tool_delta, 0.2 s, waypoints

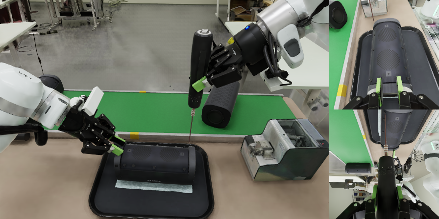R 78 258 439, -76 65 0, 1 0 -100, 37. L -126 461 419, 78 63 -6, -8 0 -100, 30. Camera 576, 1 62 79, 100 -1 0

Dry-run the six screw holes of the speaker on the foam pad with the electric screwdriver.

R497500505500499501463 L493502503500499500501
